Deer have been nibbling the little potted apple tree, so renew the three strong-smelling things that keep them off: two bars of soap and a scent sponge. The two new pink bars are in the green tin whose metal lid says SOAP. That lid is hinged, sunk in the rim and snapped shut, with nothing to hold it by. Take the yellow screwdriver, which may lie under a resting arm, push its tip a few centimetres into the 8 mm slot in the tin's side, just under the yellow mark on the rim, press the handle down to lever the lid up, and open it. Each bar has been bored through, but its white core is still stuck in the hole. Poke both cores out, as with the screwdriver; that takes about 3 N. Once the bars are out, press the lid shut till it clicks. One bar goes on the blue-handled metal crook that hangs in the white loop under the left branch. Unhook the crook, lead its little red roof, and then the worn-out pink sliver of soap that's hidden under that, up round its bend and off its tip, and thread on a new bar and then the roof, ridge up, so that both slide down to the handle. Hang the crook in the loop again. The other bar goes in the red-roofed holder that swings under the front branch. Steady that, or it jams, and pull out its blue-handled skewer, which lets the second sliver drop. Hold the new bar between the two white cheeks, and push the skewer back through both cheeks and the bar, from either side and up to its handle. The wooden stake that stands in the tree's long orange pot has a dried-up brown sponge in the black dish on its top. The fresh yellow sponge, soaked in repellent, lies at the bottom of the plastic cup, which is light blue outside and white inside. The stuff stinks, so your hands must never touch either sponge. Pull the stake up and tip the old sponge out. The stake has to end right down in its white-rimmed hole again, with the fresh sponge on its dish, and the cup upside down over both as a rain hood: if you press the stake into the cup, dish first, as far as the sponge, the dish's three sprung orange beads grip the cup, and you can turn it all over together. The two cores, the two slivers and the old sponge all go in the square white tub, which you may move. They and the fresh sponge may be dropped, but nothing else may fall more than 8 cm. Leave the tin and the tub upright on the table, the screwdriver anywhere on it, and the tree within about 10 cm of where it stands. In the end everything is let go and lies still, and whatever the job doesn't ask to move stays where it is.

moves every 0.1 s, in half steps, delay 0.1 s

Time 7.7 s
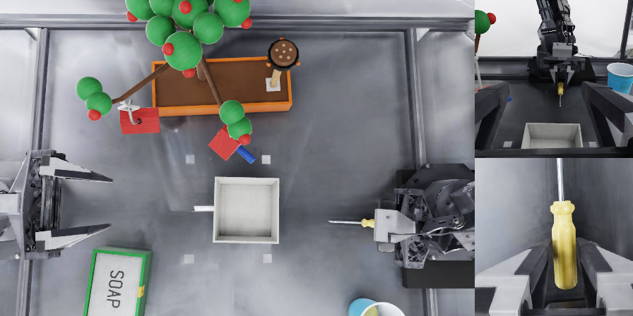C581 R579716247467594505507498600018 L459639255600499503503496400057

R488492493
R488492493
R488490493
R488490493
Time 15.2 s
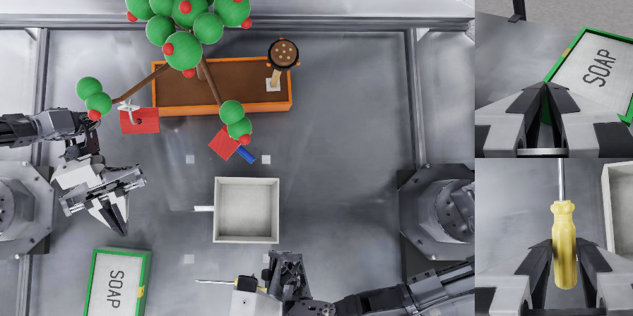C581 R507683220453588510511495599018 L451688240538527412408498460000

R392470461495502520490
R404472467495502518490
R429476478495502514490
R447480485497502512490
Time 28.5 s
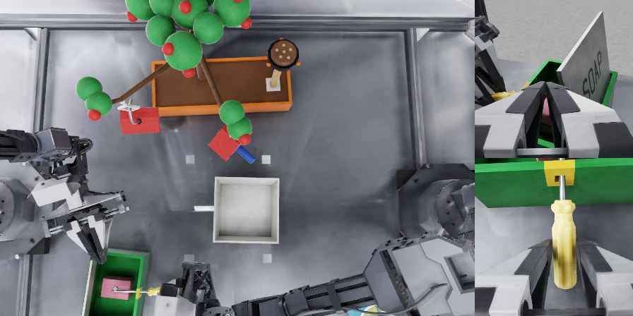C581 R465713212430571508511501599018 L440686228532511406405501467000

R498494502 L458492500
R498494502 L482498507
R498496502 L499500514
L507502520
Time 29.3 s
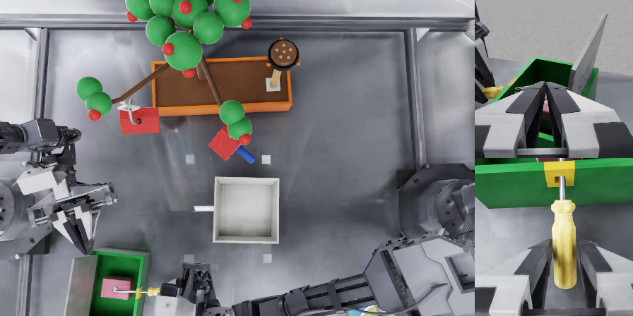C581 R465712212430571507512501599018 L435685232531511405405500469000

L513502517
R498496502 L513502517
L509502514
L505502510
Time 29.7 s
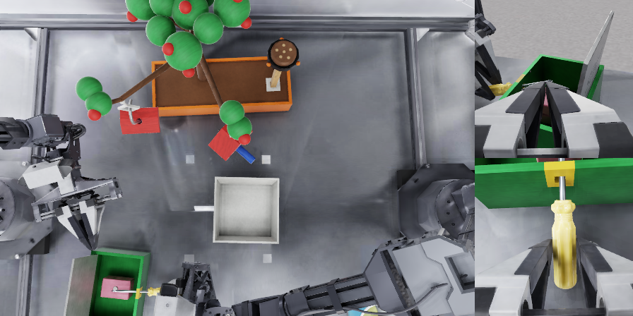C581 R465712212430571507512501599018 L437685234531511405405500469000

L502502506
L502502506
L502502506
L502502506
L502500504
L502500504
L502500504
L502500504
L502500504
L502500504
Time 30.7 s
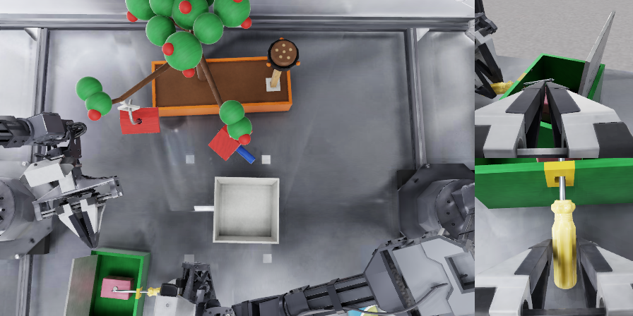C581 R465712212430571507512501599018 L438685235531511405405500469000

L502502504
hold
hold
hold
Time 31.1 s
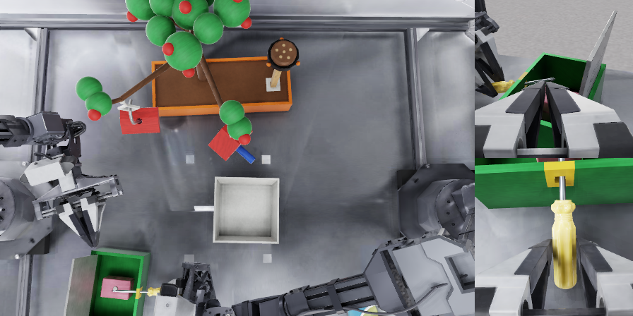C581 R465712212430571507512501599018 L438685236531511406405499468000

R508494500501502490490 L500500500500498500540
R516492499503504478490 L500500500500498500540
R522490493496502468490 L512500503502498500540
R523490487488500465490 L522498507506498500521
R549496483488500471490 L547496516510494497508
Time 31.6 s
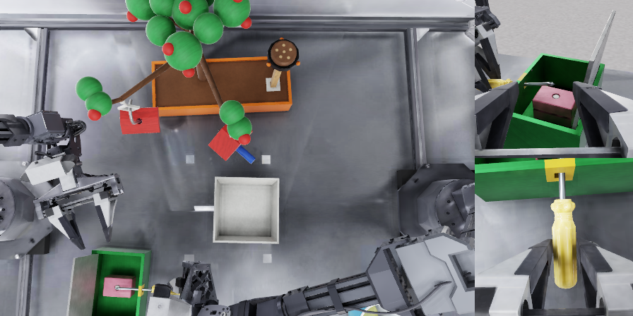C581 R468711213441580509511497599018 L439685236533511406406499467046

R573504480491502476490 L565494519514492495500
R593510483495500480490 L570500506530482490500
R605514485499496480490 L566504493543474486500
R613508508505492476490 L567506483551468483500
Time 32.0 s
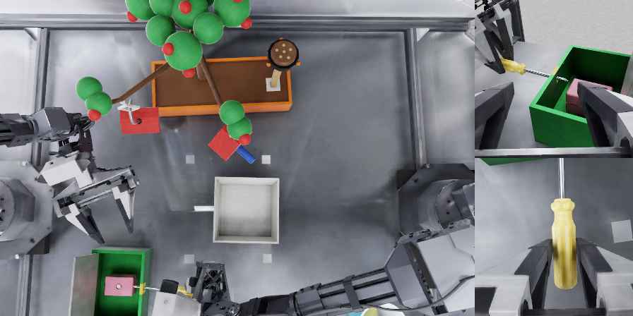C581 R479708213451587505512501599018 L450685239541521411409506459050

R614500530509490474490 L567510475551466487500
R614494542511488473490 L577512470550464491500
R615496548509488474490 L583514470546462494500
R615496550507488474490 L581512470540460500500
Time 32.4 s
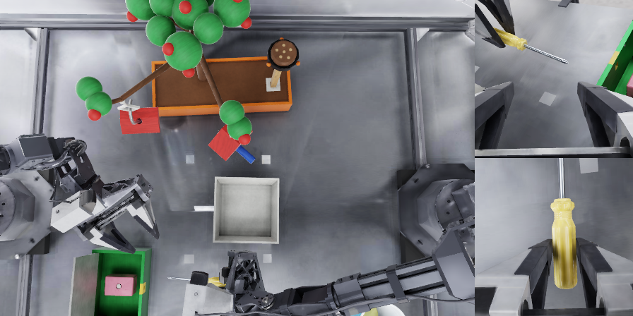C581 R497703220461592507507496600018 L463687235560542432420527446050

R615496548507490474490 L571512470534458506500
R615496548505490474490 L555506473531456510500
R614498546503490474490 L543498474527456513500
R613500548501492476490 L519490473521456517500
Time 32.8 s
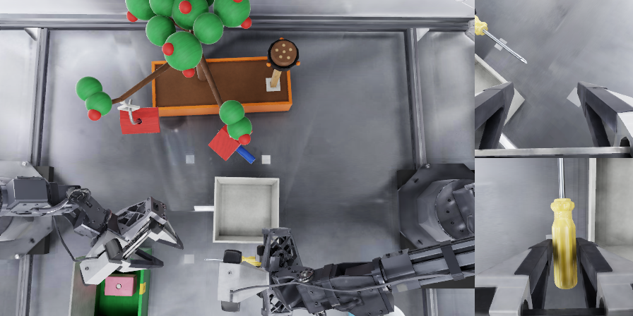C581 R516696231471596508501492600018 L474691230570558459433535434050

R613500548499494476490 L501486474517456519500
R615500548499494478490 L493478482517464511500
R578512528499496482490 L479478483511474517500
R575512526497496482490 L463480478505470528500
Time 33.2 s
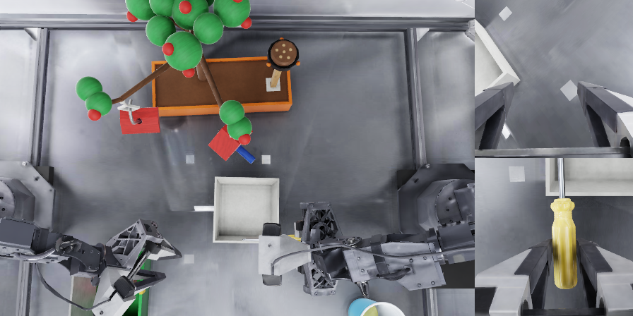C581 R533690241478597506498493600018 L473692226570570483446536424050

R588508534495496484490 L444482471500460540500
R605502547493500486490 L434480459500460546500
R596502543494504490490 L438478465500464546500
R588508536494506490490 L442478471500464548500
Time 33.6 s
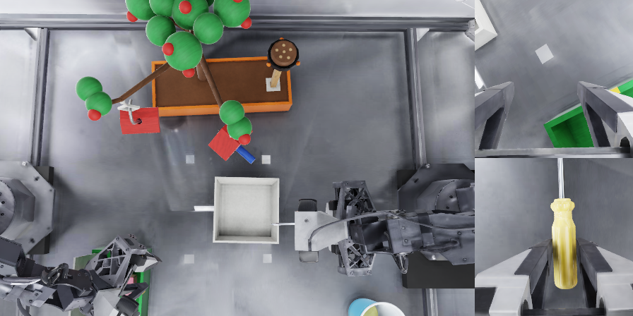C581 R545686248480598504497496600018 L465691223555583498455528415050

R565514521494504490490 L449482473501466550500
R547518512494502490490 L451484472501468552500
R526524501495498488490 L453484474501470554500
R514528493497498486490 L455482474499472554500
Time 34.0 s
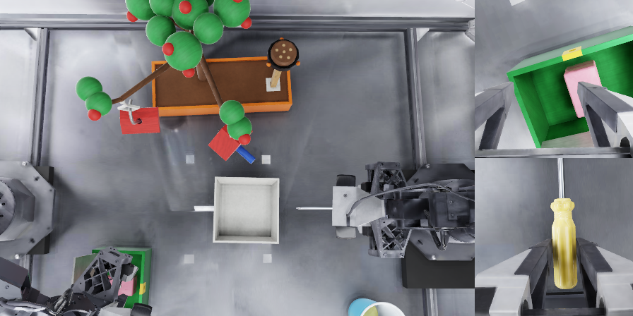C581 R557682255477597502502499600018 L455689219526596507468515406050

R507532488497496486490 L457484476499474554500
R505532488499496486490 L461484480501474556500
R503530488497496486490 L463484482501476556500
R503530488497496486490 L463486484499478558500
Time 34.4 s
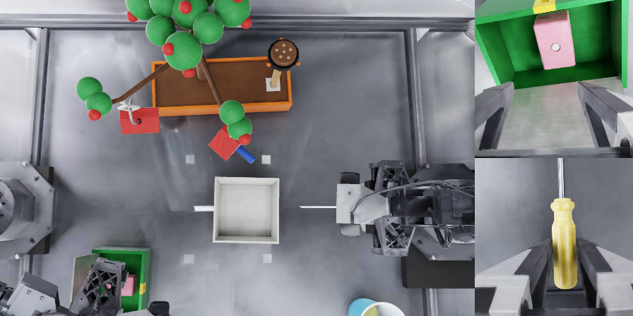C581 R558682255477597501502499600018 L446689215485599508482505402050

R503530488497496486490 L473510487498484544500
R503530490499496486490 L483534489500490532500
R503530490499496486490 L492534490499494520500
R503530490499496486490 L494524494499496514500
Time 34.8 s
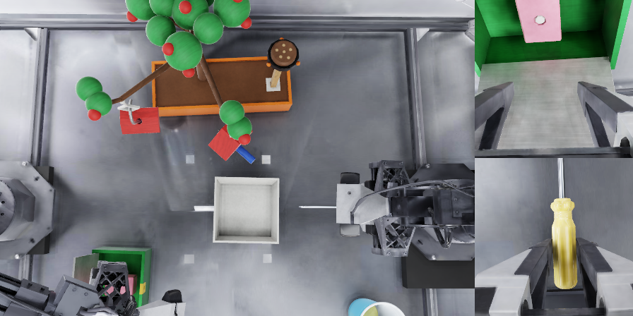C581 R558682255477597501502499600018 L441693213459591505491502400050

R503530488499496486490 L500508498498500506500
R503530488497496486490
R501528488497496486490 L500494498
R503530488497496486490 L500494500
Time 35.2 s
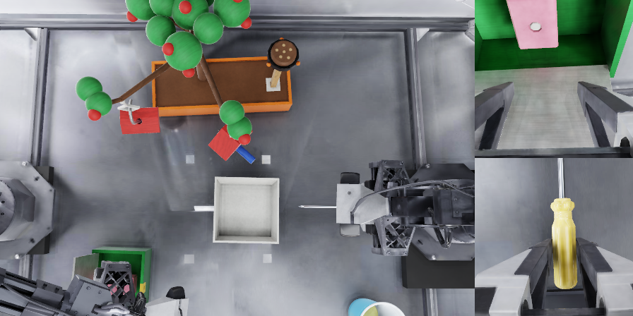C581 R558682255477597501502499600018 L440696212455589504493501400050

R503530488497496486490 L500494500
R503530490499496486490 L500492500
R503530490499496486490 L500492500
R501528488499496486490 L500492500
R501528488497496486490 L500494500
R503530488497496486490 L500492500
R501530488497496486490 L500494500
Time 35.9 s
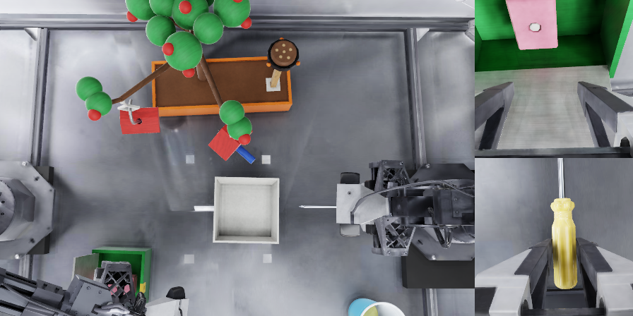C581 R558682255477597501502499600018 L440696212455589504493501400050

R501530488499496486490 L500494500
R501530488499496486490 L500494500
R501530490499496486490 L506518506500496500500
R501530488497496486490 L510538509500492500500
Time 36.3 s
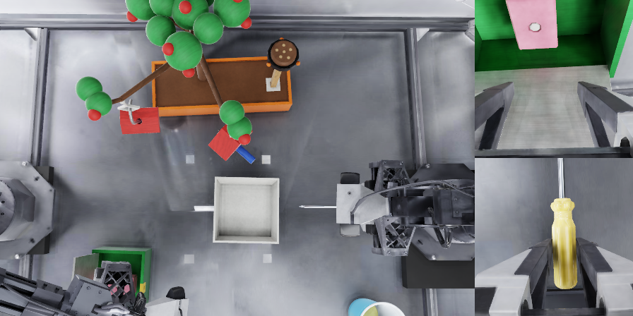C581 R558682255477597502502499600018 L440696212455589504493501400050

R501530488497496486490 L509540512502492500500
R501530488497496486490 L501540510502494502500
R501530488497496486490 L496536506
R501530488499496486490 L496534506
